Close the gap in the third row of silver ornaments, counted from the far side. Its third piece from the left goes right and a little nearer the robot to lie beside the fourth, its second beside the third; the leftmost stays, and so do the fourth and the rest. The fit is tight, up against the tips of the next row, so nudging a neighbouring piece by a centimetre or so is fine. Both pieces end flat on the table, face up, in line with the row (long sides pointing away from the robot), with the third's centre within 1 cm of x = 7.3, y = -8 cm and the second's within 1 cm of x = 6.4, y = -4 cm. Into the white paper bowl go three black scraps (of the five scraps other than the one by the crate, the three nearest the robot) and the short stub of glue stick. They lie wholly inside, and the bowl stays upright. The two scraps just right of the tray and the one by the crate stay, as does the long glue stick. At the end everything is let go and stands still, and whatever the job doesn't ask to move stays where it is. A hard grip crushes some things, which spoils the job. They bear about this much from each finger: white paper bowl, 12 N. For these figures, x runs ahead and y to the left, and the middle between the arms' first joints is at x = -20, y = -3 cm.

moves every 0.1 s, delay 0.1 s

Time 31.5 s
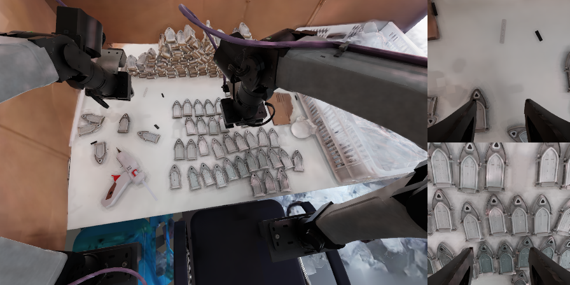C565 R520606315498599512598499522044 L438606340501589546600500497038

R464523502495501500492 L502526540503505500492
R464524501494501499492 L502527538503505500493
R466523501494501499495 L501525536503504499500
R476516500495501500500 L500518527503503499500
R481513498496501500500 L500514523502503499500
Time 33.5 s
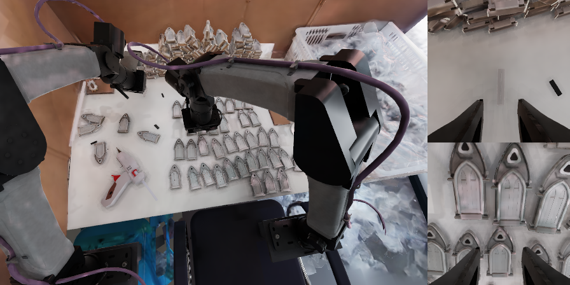C565 R496624318499600502597501523034 L440623362506587548599499489028

R501502494497500498500
R502501496
R503500497
R502500498
hold
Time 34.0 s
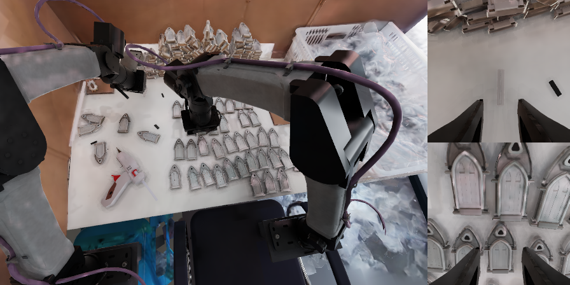C565 R496624316501600499597499523034 L440623362506587549599499489028

hold
hold
R500510500 L502509506
R499519500 L503518512
R499523500 L503523512
R498524501 L503522509
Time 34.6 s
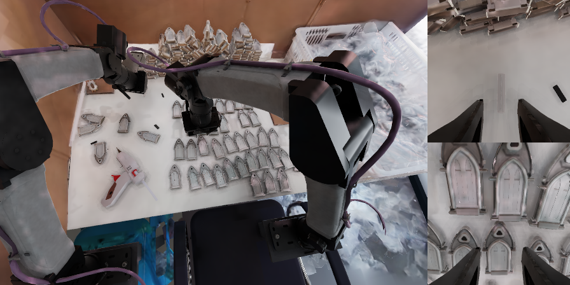C565 R497627316502600498597499523034 L440629364506588548599499489028

R497521501 L503512505
R496519502 L503505506
R497515500 L503501505
R497512499 L503502503
R498508499 L503503501
